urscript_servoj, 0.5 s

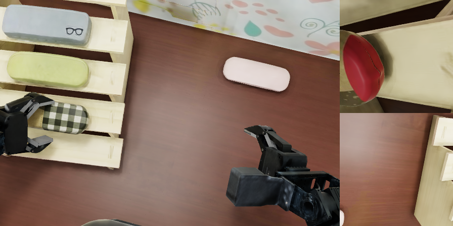R joints 0 -56 44 -145 24 45 43, 301 -92 211, 34 52 -78, 90 6 43, 79. L joints 48 39 16 -117 152 12 39, 276 310 129, 51 -44 -73, 84 9 53, 80. Camera 163 16 932, 23 6 -97, 26 -96 0
servoj([0.0044, -0.9689, 0.7640, -2.5374, 0.4134, 0.7850, 0.7505]) # right
rq_move(66) # right
servoj([0.8371, 0.6893, 0.2827, -2.0403, 2.6611, 0.2121, 0.6755]) # left
rq_move(63) # left

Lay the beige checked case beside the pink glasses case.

servoj([0.0111, -0.9686, 0.7730, -2.5482, 0.4177, 0.7900, 0.7528]) # right
rq_move(64) # right
servoj([0.8194, 0.6998, 0.2751, -2.0310, 2.6712, 0.2057, 0.6876]) # left
rq_move(66) # left
